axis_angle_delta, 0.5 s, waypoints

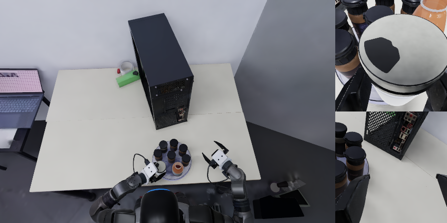R 278 -232 187, 81 48 -34, 58 -75 31, 70. L 221 2 103, 45 -76 -47, -86 -51 0, 52. Camera -9 -25 1117, 47 -2 -88, -6 -100 -1

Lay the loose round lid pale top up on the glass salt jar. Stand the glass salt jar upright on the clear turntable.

right position: -0.1 -0.3 -0.2; rotation: -0.76 0.08 -0.64 0.7; gripper: 7.0
left position: -0.2 -0.2 0.0; rotation: -0.31 -0.52 -0.80 0.2; gripper: 1.2
